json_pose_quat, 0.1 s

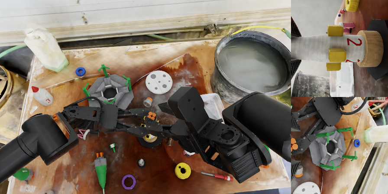R 342 -48 256, 54 47 -70, 66 -75 1, 48. L 351 -41 147, -11 -96 -25, 99 -11 -1, 34. Camera 155 -5 761, 44 -3 -90, -7 -100 0
{"right": {"position": [0.342, -0.048, 0.256], "rotation": [0.133, -0.863, -0.327, -0.362], "gripper": 0.048}, "left": {"position": [0.351, -0.041, 0.147], "rotation": [0.406, 0.589, 0.528, -0.458], "gripper": 0.034}}

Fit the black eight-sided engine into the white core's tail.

{"right": {"rotation": [0.133, -0.862, -0.327, -0.363]}, "left": {"position": [0.356, -0.041, 0.146], "rotation": [0.373, 0.628, 0.482, -0.484], "gripper": 0.000}}
